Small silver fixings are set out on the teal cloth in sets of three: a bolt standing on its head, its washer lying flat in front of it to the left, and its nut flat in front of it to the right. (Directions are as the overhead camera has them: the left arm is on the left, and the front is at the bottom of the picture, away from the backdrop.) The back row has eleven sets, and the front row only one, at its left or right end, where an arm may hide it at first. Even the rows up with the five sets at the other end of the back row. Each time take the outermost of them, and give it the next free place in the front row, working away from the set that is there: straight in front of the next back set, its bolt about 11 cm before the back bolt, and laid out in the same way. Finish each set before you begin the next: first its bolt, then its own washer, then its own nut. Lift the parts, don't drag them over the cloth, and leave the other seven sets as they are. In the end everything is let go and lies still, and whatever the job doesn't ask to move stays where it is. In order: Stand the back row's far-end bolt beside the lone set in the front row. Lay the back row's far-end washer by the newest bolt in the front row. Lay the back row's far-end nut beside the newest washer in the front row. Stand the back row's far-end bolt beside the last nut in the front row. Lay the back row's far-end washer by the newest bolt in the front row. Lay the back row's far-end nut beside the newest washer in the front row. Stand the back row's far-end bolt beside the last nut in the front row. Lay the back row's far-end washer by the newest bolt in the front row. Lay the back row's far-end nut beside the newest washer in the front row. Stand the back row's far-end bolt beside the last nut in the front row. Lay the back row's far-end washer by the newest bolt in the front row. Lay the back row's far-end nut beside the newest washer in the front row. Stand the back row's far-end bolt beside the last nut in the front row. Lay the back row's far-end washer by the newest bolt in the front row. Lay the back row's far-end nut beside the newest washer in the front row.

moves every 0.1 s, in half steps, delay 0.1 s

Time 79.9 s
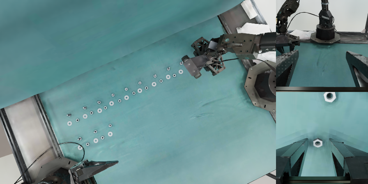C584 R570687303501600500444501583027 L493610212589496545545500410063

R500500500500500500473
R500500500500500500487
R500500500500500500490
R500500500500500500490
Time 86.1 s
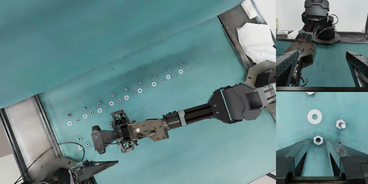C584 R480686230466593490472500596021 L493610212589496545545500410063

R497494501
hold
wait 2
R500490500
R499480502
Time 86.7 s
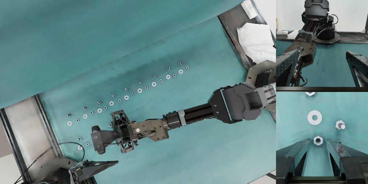C584 R480686230466593490472500596021 L493610212589496545545500410063

R499468502
R498450499
R509444510
R517440521
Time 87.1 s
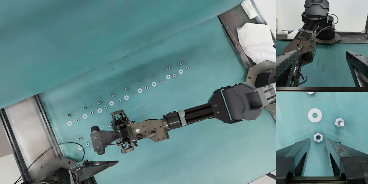C584 R481683230467594490472500596021 L493610212589496545545500410063

R543448551500496500500
R565464581501496498500
R586474614502498496500
R597478632501498494500
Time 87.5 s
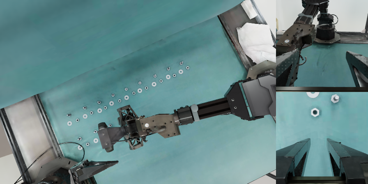C584 R490678236469595490467500594021 L493610212589496545545500410063

R605480635501498494500
R610486629501498492500
R614494624501498492500
R614498624502498490500
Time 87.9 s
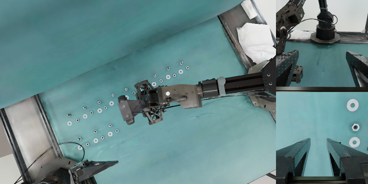C584 R508675258474596490464500593021 L493610212589496545545500410063

R614502624502498490500
R616508625502498490500
R617512621502498490500
R618514619502498490500
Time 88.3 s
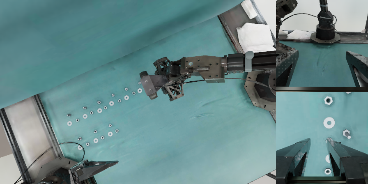C584 R526674279479597491460499592021 L493610212589496545545500410063

R610516609500498489500
R603520599500498489500
R578524571500500491500
R560526548500502491500
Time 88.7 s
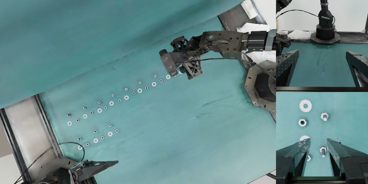C584 R543675298482598493457499590021 L493610212589496545545500410063

R538526523499500493500
R526524511
R518520504
R515518500497502497500
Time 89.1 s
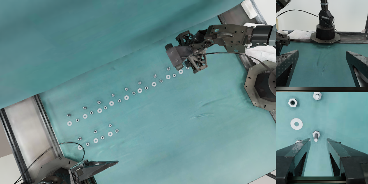C584 R547677303484598493456499590021 L493610212589496545545500410063

R514516502
R514514502498504495500
R514514502498504495500
R513514501498502495500
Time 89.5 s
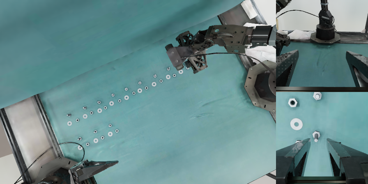C584 R547677303483598493456499590021 L493610212589496545545500410063

R511512500
R509510500
R507508499
R503508499
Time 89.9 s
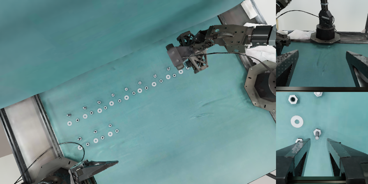C584 R549678303485599493456500590021 L493610212589496545545500410063

R503504499
hold
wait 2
R498508499
R498516499
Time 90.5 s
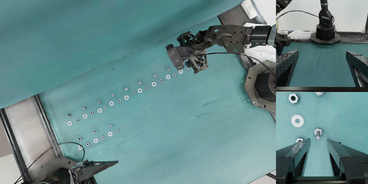C584 R549679303486599493457500590021 L493610212589496545545500410063

R497524497
R497526497
R496524498
R498520499
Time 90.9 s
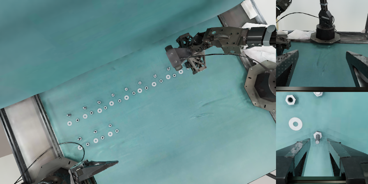C584 R549683303486599493458501591021 L493610212589496545545500410063

R501514498
R499508497
R499504497
hold
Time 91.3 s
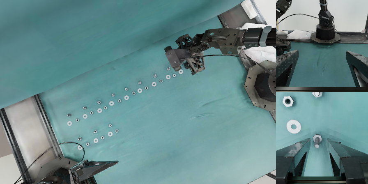C584 R549685303486599493458501591021 L493610212589496545545500410063

hold
hold
hold
hold
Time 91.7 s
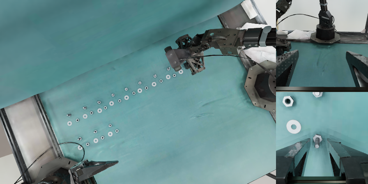C584 R549685303486599493458501591021 L493610212589496545545500410063

R498498499499500502479
R498498499499500502479
R500500500500500500491
hold
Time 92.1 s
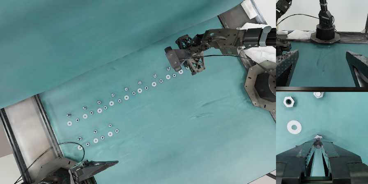C584 R549685303485599492458501591003 L493610212589496545545500410063

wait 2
R501492498
R500482500
R500464500
R494446499
R489438504
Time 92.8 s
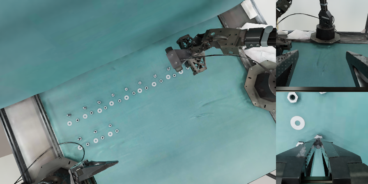C584 R550683302488599492457502590003 L493610212589496545545500410063

R488440503
R488456503
R488466503
R488478503
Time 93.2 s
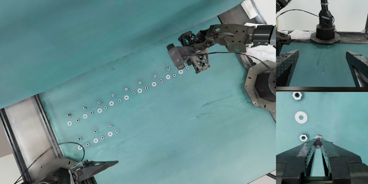C584 R550677302488599492457502590003 L493610212589496545545500410063

R490482502
R488484503
R488484503
R490484502
R490484502
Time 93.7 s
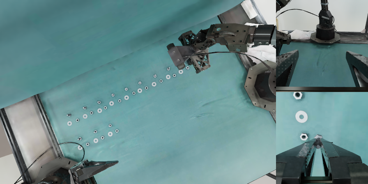C584 R550676302487599492457502590003 L493610212589496545545500410063

R491488500
R494492499
R497496501
hold
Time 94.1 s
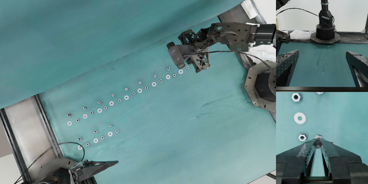C584 R549674303486599492457501590003 L493610212589496545545500410063

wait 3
R493500495
R490500489
R465498465500502500498
R443500445500504500498
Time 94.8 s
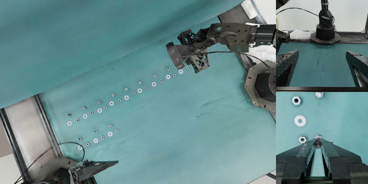C584 R546673301484599493459500591003 L493610212589496545545500410063

R419504415499506497498
R403502401499508497498
R394500393499508497498
R392498392499508497498
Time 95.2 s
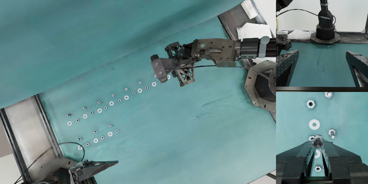C584 R532672287484598493464500593003 L493610212589496545545500410063

R391498394501508498498
R389502395501508498498
R390502393501508498498
R389504395501508498498
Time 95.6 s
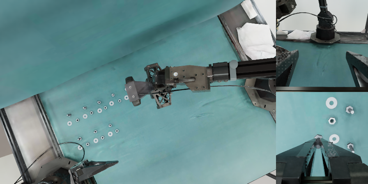C584 R513671268484599494470501595003 L493610212589496545545500410063

R392504398503508499498
R395504400503508499498
R417510420502508501498
R439516441
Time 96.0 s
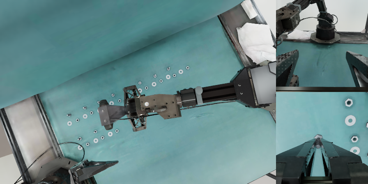C584 R494672250484599496476500597003 L493610212589496545545500410063

R458520466500504500498
R473522486
R486518496
R492512499
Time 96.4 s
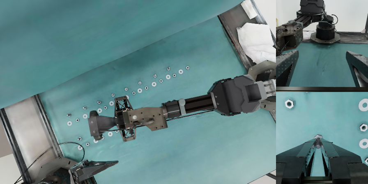C584 R487676243485599496478500597003 L493610212589496545545500410063

R496504500
hold
hold
R497496501
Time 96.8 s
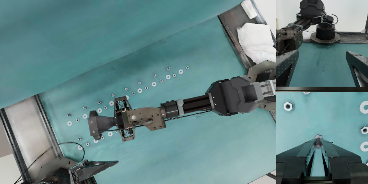C584 R487677243485599496478500598003 L493610212589496545545500410063

hold
hold
R499508502
R501516498
R501526503
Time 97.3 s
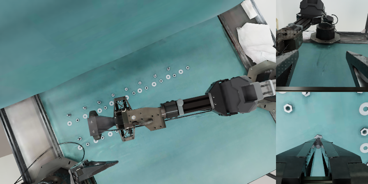C584 R486678243484599496478500598003 L493610212589496545545500410063

R502528501
R502528501
R502526501
R502520501
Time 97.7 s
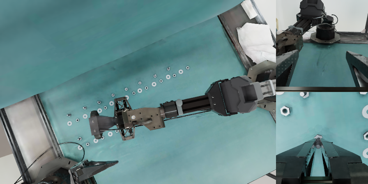C584 R486682243484599496478500598003 L493610212589496545545500410063

R504520502
R504516500
R506510502
R506510502
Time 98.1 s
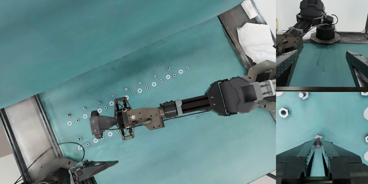C584 R486683243484599496478500598003 L493610212589496545545500410063

R504508500
R502504501
hold
R502502501500500500520
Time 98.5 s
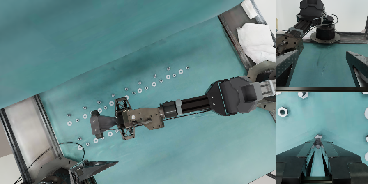C584 R486684243484599496478500598003 L493610212589496545545500410063

R502504501500500500520
R499500502500500500514
R498492499
R498492499
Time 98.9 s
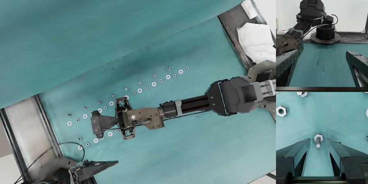C584 R487685243485599496478500598021 L493610212589496545545500410063

R498494499
R496494498
R498494499
R498494499
R498496499
hold
R498496499
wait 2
R499488497
R498480499
R502472501
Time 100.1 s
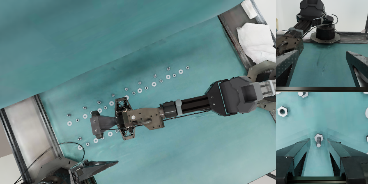C584 R486684243484599496478500598021 L493610212589496545545500410063

R501460503
R509458508
R517456516
R543468541501496498512
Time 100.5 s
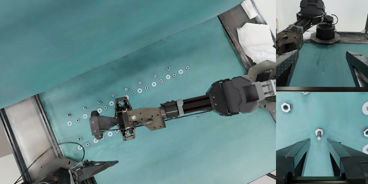C584 R487679243485599496478500598021 L493610212589496545545500410063

R567484562502494494512
R594492589501492492507
R609494611502494490500
R618496619502494490500
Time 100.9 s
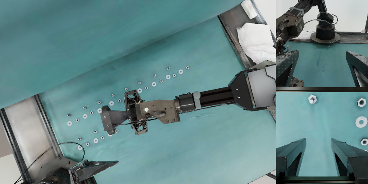C584 R500676251488599497471500596033 L493610212589496545545500410063

R624500615502494490500
R628506608503492488500
R628510606503492488500
R630516607504492486500
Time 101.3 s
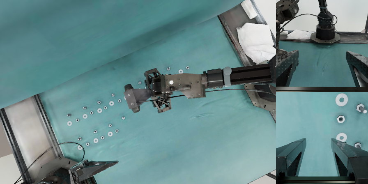C584 R520674270492600498465499594033 L493610212589496545545500410063

R628518606503492488500
R620522596503492488500
R611526585501494487500
R584530563501498487500
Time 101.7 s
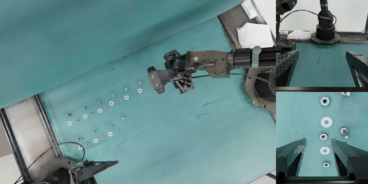C584 R539674287496600499459499591033 L493610212589496545545500410063

R564532543500498489500
R542532523500500491500
R529530513499500493500
R520524509499500493500
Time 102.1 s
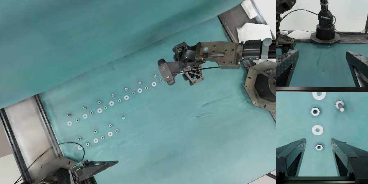C584 R547676293498600500457499590033 L493610212589496545545500410063

R519522506499502493500
R519520506499502493500
R517520505499502493500
R519520506499502493500
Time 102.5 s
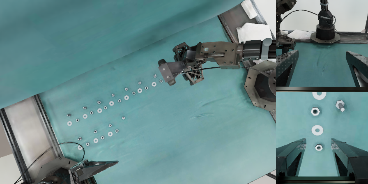C584 R547677293498600500456499590033 L493610212589496545545500410063

R517520505499502493500
R513516506499502493500
R509514504
R509512500
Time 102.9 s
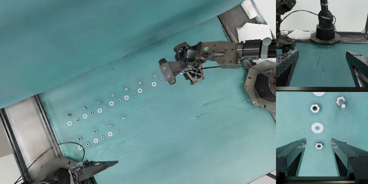C584 R548678294500600500457500590033 L493610212589496545545500410063

R504506500
R503504499
hold
hold
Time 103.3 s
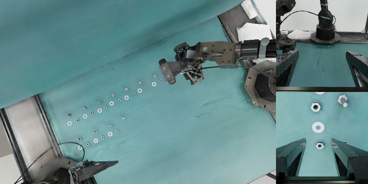C584 R549679294501600500457501590033 L493610212589496545545500410063

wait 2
R500514500
R501526498
R498536499
R499542497
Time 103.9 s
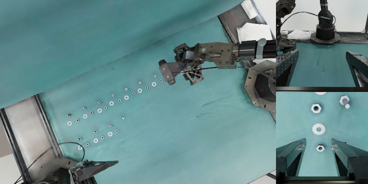C584 R549682294502600500457501590033 L493610212589496545545500410063

R498534499
R498524499
R499514497
R498506499
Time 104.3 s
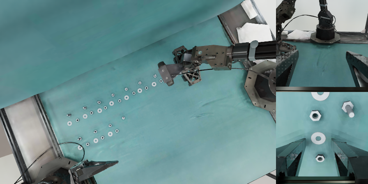C584 R549687294502600500457501590033 L493610212589496545545500410063

R498504499
R498506499
R498506499
R498506499
R501506498
R500506500
R498506499
R501504498
R501504498
R500506500
R500506500500500500467
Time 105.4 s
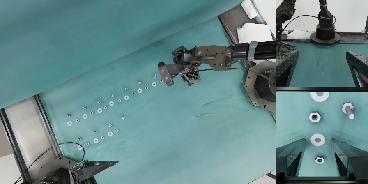C584 R549688294501600500457501590033 L493610212589496545545500410063

R501506498500500500467
R502506496500500500480
R502506496500500500482
R502506496500500500482
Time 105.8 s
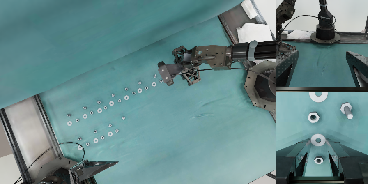C584 R549688294501600500457500590019 L493610212589496545545500410063

R499504497500500500482
R502506496
R502504496
R502506496
R499504497
R502506496
R501504498
R502506496
R502506496
R502494496
R502488496
R502468496
R499452497
R481438488499504506490
R466436479499508508490
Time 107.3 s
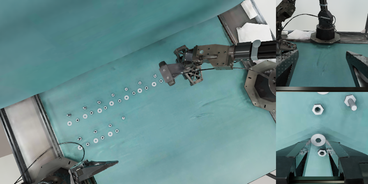C584 R551685294504600499458502591019 L493610212589496545545500410063

R434446445499518513490
R411458420498524514490
R391468394497528516490
R381476383496532518490
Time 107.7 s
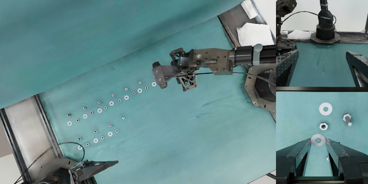C584 R541677285499600499470501595018 L493610212589496545545500410063

R377480381496534518490
R374480380496534518490
R374480380498534519490
R375480380500534520490
